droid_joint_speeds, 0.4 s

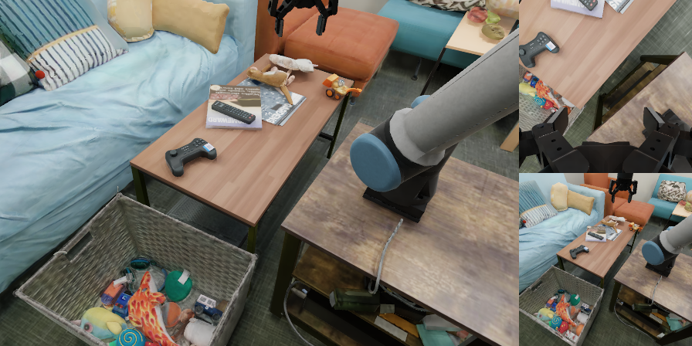R joints -202 -115 117 -92 -90 23, 338 7 434, -2 0 -100, -71 -70 1, 85. Camera 37 680 725, 33 -62 -71, -84 -54 7

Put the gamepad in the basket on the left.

[0.43, 0.65, 0.07, -0.74, -0.13, 1.09, 0.00]
